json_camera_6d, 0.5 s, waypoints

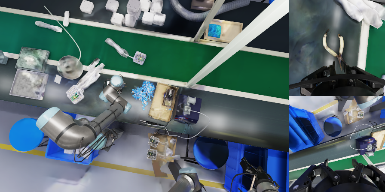R 579 363 860, 24 -27 93, -87 -49 8, 88. L -193 -75 1325, -4 7 100, 5 -100 8, 32. Camera 1338, 0 -17 -99
{"right": {"position": [0.579, 0.363, 0.860], "rotation": [-0.433, 0.830, 0.352, -0.869, -0.487, 0.081], "gripper": 0.088}, "left": {"position": [-0.193, -0.075, 1.325], "rotation": [-0.998, -0.051, -0.041, 0.048, -0.996, 0.076], "gripper": 0.032}}

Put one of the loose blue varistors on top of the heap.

{"right": {"position": [0.579, 0.363, 0.860], "rotation": [-0.433, 0.830, 0.352, -0.869, -0.487, 0.081], "gripper": 0.088}, "left": {"position": [-0.118, -0.036, 1.323], "rotation": [-0.990, 0.140, -0.020, -0.141, -0.977, 0.163], "gripper": 0.032}}
